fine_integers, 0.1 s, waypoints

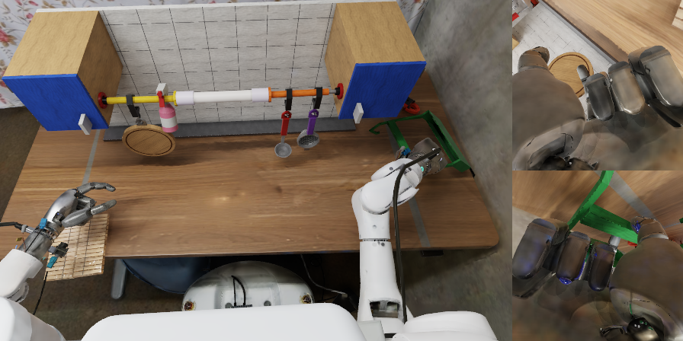R 544 -494 106, 43 -6 -90, -12 98 -13, 17, tips -42 -151 238, -40 -177 238, -19 -147 138, 2 -149 134, 22 -156 126. L 423 347 135, 22 -91 -34, 87 34 -35, 42, tips -75 142 227, -75 196 228, -35 155 128, -17 158 123, 1 165 116. Camera 19 -17 903, 52 -2 -85, -5 -100 0
54422,-49429,10590,-2028,26922,-1348,1719,-4224,-15147,23784,-4003,-17714,23808,-1857,-14732,13826,234,-14944,13383,2235,-15632,12566,42265,34749,13451,9547,18675,-11120,4191,-7525,14229,22659,-7543,19616,22751,-3528,15539,12761,-1672,15815,12334,148,16479,11645

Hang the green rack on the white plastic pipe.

54388,-49372,10844,-2119,26926,-1518,0,-4230,-15136,23789,-3986,-17673,23793,-1857,-14732,13826,228,-14955,13370,2234,-15633,12566,40942,31589,14747,8692,16298,-9841,4282,-7527,14228,22659,-7543,19617,22751,-3529,15540,12758,-1665,15804,12349,148,16479,11645
